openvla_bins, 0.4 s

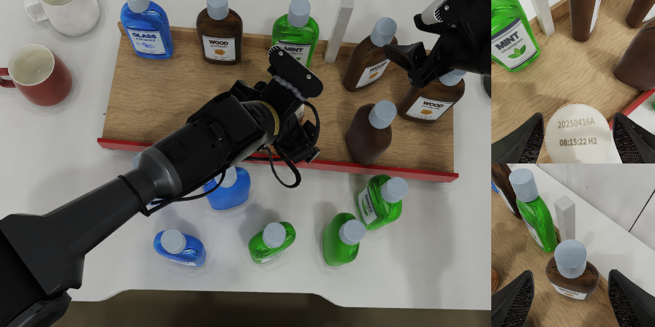R 224 -175 710, -54 -32 78, 71 -67 22, 61. L 66 -68 744, 38 -14 91, 71 67 -19, 57. Camera 864, 0 -28 -96

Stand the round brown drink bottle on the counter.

128 128 128 128 128 128 153 128 128 127 129 128 128 56
